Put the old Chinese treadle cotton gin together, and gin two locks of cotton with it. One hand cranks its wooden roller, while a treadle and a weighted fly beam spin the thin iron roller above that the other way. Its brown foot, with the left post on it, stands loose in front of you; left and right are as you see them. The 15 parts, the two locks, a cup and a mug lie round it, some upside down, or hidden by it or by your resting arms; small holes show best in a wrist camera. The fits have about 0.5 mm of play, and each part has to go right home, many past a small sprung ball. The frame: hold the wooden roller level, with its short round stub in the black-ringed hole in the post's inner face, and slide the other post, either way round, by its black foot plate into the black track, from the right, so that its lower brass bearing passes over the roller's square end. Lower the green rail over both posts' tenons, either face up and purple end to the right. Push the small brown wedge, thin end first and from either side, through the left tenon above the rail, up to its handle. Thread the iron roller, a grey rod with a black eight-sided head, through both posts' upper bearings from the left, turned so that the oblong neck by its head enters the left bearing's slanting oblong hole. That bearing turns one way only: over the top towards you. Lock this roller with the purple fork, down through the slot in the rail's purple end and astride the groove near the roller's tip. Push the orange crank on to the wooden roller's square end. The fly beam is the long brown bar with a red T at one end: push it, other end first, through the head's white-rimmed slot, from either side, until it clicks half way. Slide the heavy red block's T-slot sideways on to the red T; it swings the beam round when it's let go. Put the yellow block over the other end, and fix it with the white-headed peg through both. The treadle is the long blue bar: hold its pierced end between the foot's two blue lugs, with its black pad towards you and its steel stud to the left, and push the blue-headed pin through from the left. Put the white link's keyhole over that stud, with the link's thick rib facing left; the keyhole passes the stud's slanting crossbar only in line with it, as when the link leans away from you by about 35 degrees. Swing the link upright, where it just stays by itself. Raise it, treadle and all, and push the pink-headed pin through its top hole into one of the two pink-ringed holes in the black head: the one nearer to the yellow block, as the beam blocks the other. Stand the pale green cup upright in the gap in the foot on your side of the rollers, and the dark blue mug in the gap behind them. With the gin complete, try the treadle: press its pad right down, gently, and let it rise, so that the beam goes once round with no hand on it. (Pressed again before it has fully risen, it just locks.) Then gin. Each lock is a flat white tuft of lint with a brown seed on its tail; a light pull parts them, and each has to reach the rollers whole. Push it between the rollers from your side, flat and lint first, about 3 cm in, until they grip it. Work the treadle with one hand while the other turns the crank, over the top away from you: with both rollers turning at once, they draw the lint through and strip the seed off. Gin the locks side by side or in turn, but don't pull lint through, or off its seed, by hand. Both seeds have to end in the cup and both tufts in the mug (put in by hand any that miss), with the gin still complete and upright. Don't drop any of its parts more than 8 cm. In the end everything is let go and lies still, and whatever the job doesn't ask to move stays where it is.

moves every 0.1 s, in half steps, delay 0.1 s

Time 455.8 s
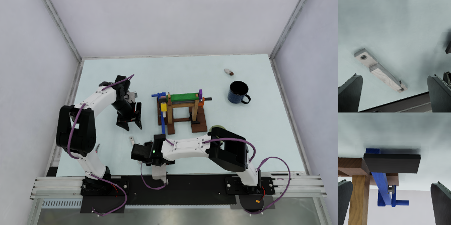C560 R484735346498589546400502493071 L453732364528596497596472503059

L483514462459462520500
L482512459457460522500
L483510462460460524500
L485510462462462523500
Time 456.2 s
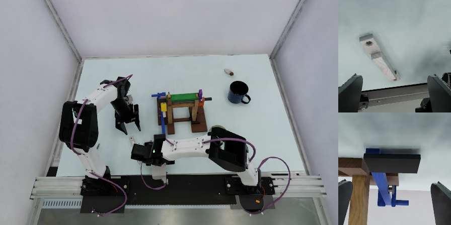C560 R484735346498589546400502493071 L450734360520597485596483523059

L488508468467470520500
L488508470471476518500
L492504477480484514500
L495504483485490509500
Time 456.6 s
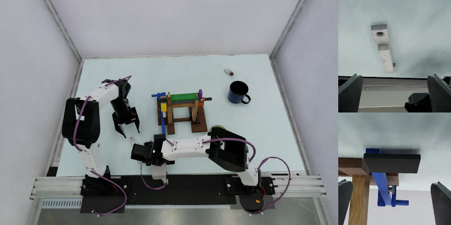C560 R484735346498589546400502493071 L449735357516596476593493535059

L495502487489494506500
L498502488491496504500
L498502488492498503500
L498504488492498503500
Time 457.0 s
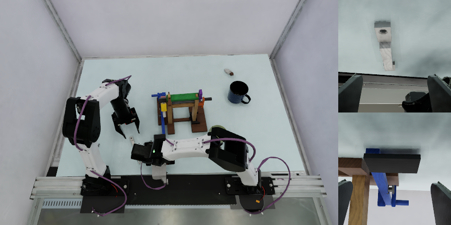C560 R484735346498589546400502493071 L449735356515596475592496538059

L496504489492498503500
L498504490494498501500
L499502492
L499500496
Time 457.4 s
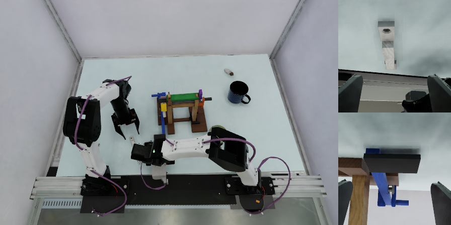C560 R484735346498589546400502493071 L448735355514595472592498539059

hold
hold
hold
hold
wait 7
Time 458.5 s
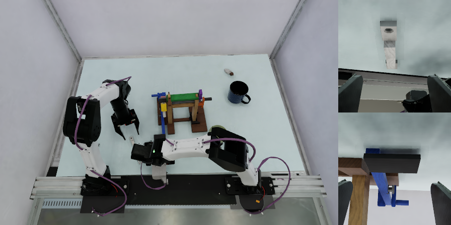C560 R484735346498589546400502493071 L448735355514595472592498539059

hold
L509504480
L517508460
L521514449502500500479
L525514461508500499479
L527514479511500496484
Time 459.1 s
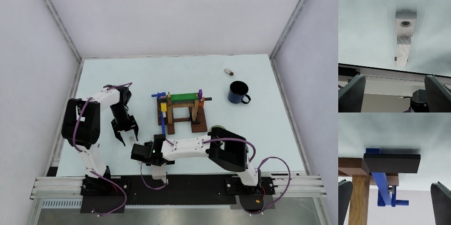C560 R484735346498589546400502493071 L448737345512594467592502539039

L524512496511498496500
L520514507509498496500
L519516513509498494500
L516518511509498494500
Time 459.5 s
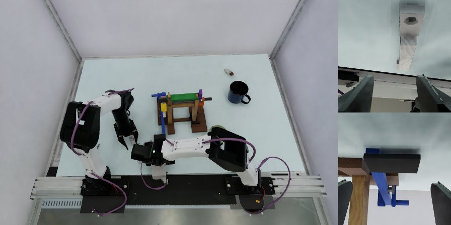C560 R484735346498589546400502493071 L449739343511594468592502539038

L516516509507500495500
L516516509507500495500
L517518513507500495500
L516522511505500495500
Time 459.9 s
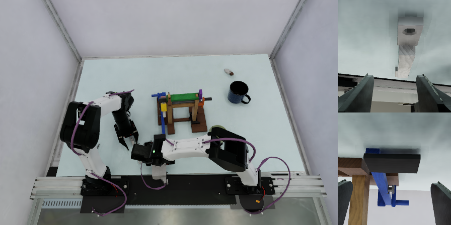C560 R484735346498589546400502493071 L449741343512595470592501540038

L516520509503500495500
L516516507
L515512505
L515510505
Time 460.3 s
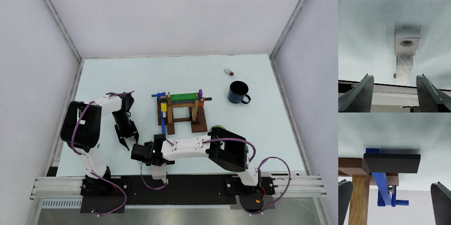C560 R484735346498589546400502493071 L449743344512595471592501540038

L513508506
L513508506
L513506504
L509504504
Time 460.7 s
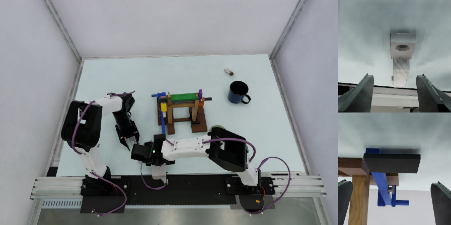C560 R484735346498589546400502493071 L450744344513595471592500540038

L507500503
hold
hold
hold
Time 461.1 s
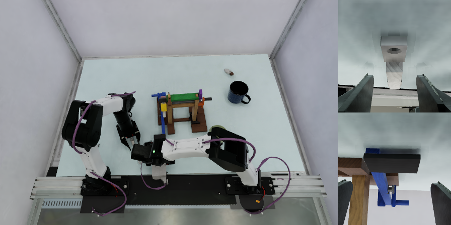C560 R484735346498589546400502493071 L451744344514595471592499540038

hold
L500504498
L501510494
L501510494
L499508494500500500462
L500504498500500500462
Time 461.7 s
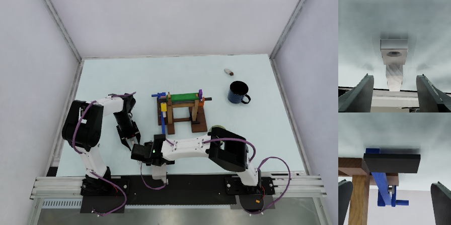C560 R484735346498589546400502493071 L451745344514595472592499540032

L500502500500500500475
L498502500500500500490
L498502498500500500490
L498502498500500502490
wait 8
L498478498
L498452498
L496424501501504496490
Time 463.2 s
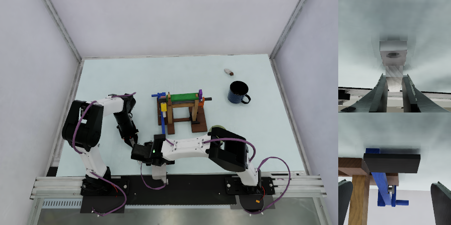C560 R484735346498589546400502493071 L452745343514595471592499540011

L495396505502508491490
L491396518506518479490
L489410518504526467490
L485432517503532459490
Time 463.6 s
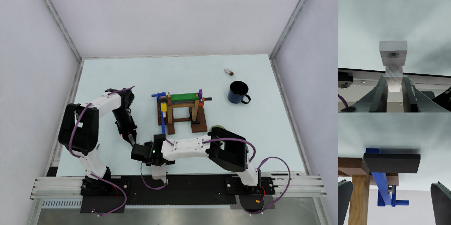C560 R484735346498589546400502493071 L451734346518595473593493536011

L488444514504536455490
L496452521509540450490
L500458524513540449490
L504462530516538446490
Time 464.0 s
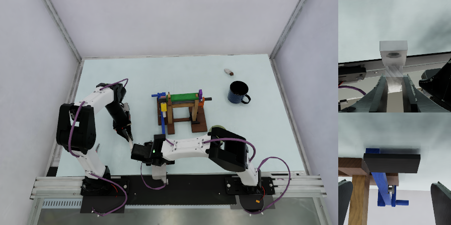C560 R484735346498589546400502493071 L449730349531591472594474521011

L507464535519538448490
L514464540523536447490
L518466543527536446490
L523466545529534446490
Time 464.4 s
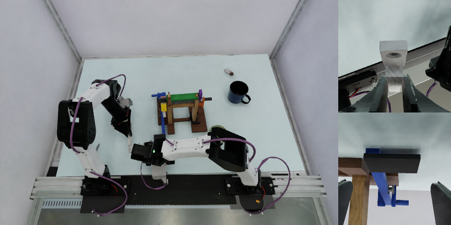C560 R484735346498589546400502493071 L450729355545585474589454504011

L525466546531532446490
L530466551531530446490
L534468553533530447490
L538466554535528447490
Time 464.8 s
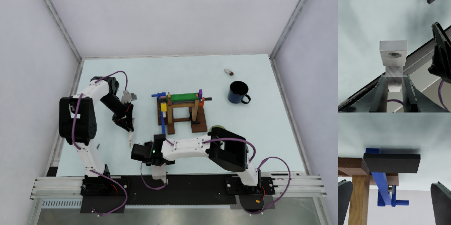C560 R484735346498589546400502493071 L453727360556579476579440487011

L541466555537528446490
L543466557539526446490
L546466561541526446490
L546468561541524446490
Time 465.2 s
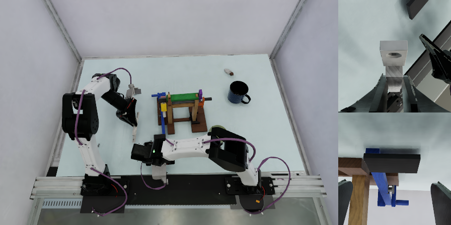C560 R484735346498589546400502493071 L458726367568570478563429469011

L546468563543522445490
L545468565545520447490
L545468567549520446490
L544468571551518446490
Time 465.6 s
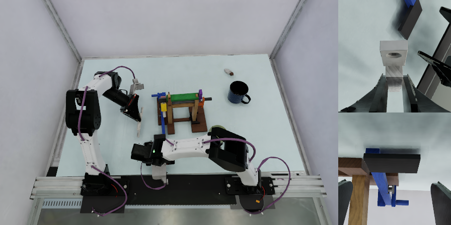C560 R484735346498589546400502493071 L463726373578559480545424453011

L542466574553516445490
L542468574555514447490
L544466575555514447490
L547466577558512449490
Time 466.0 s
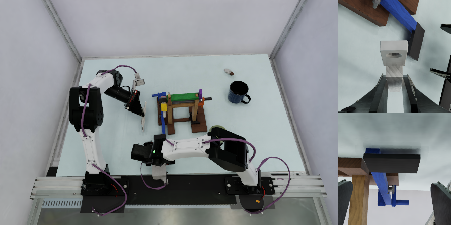C560 R484735346498589546400502493071 L468725382588545483524429434011

L553464578558510449490
L556464561549508456490
L556462551540504464490
L544460541529502472490
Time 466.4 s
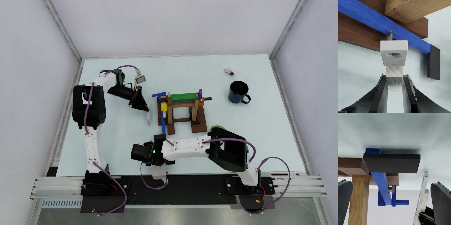C560 R484735346498589546400502493071 L474725389593535486511440421011

L528462531520500478490
L516464521513500481490
L511466516509498482490
L509466515507498484490
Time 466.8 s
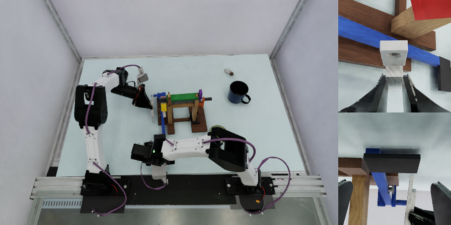C560 R483735346498589546400502493071 L477725391594533488509444417011

L509466515507498484490
L508468511506500487490
L506472509506500489490
L503478508505500493490
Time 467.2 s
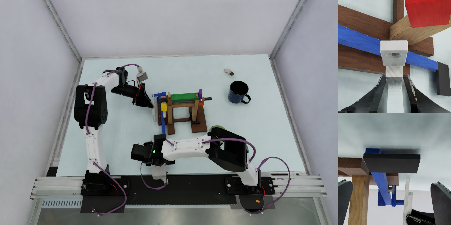C560 R483735346498589546400502493071 L478722392595529488506445417011

L501486504
L500494500
hold
hold
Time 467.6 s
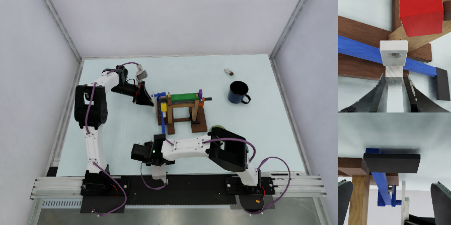C560 R483735346498589546400502493071 L479720393596526489505446416011

hold
hold
hold
hold
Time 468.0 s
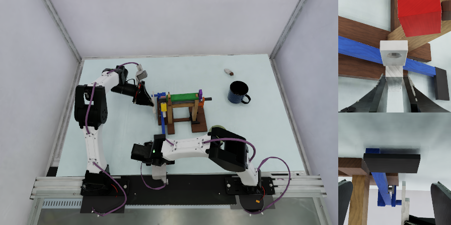C560 R483735346498589546400502493071 L479720393596526489505446416011

L504502501
L509502502
L513502504
L515502505500496500490
L513502504
L510502500
L506498499
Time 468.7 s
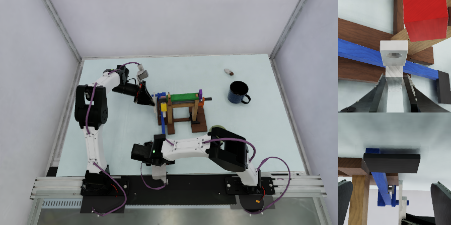C560 R483735346498589546400502493071 L480721394596526489505446416011

L504498497
L503498495
L503498493
L503496495
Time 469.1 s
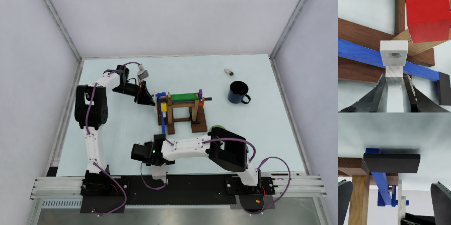C560 R483735346498589546400502493071 L480721394596526490506445417011

L504496497
hold
hold
L498504498
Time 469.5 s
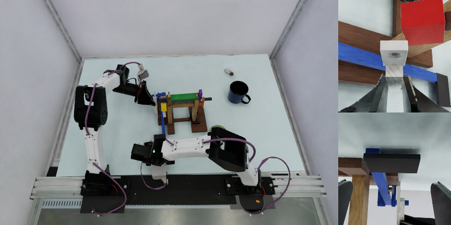C560 R483735346498589546400502493071 L481720394596526490506446416011

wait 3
L502502500
L506502501
L511502502
L513500502
L515498503
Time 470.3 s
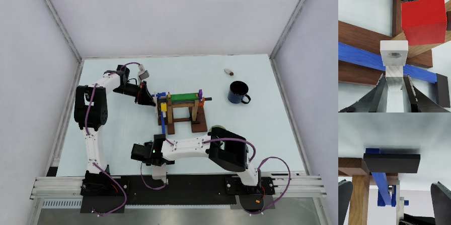C560 R483735346498589546400502493071 L482721393596526490506445417011

L513496504
L509496504
L507496503
L505496503
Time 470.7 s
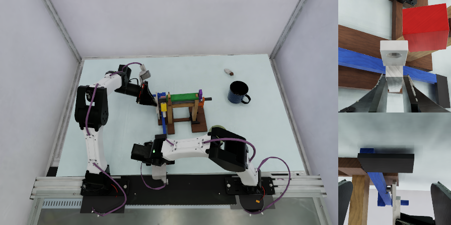C560 R483735346498589546400502493071 L483721393596526490506445417011

L504496501
L504496501
L504498501
hold
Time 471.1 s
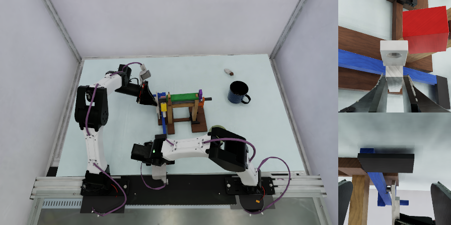C560 R483735346498589546400502493071 L483720393596526490506445417011

hold
hold
L496500501
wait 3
L500500500500498500490
L502502500500496500490
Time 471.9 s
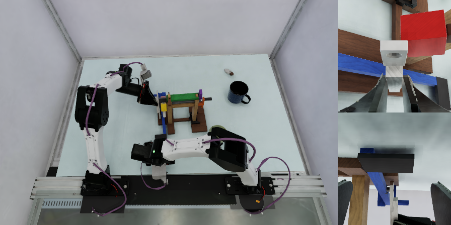C560 R483735346498589546400502493071 L484720393596526490506445416011

L508500501
L513498504500498498490
L513498504
L511498502
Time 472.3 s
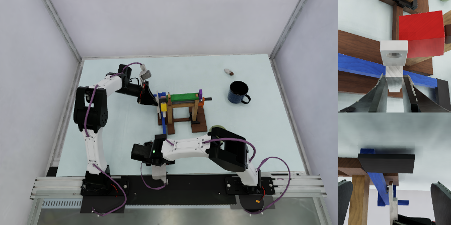C560 R483735346498589546400502493071 L484720393596525492507446416011

L509500502
L506498501
L504498501
L504500501
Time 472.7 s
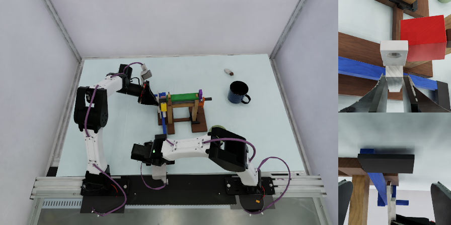C560 R483735346498589546400502493071 L485720394596525492507445417011

L504498501
L504498501
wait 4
L503496495510500500490
L504494491521500502490
L501492484533500502490
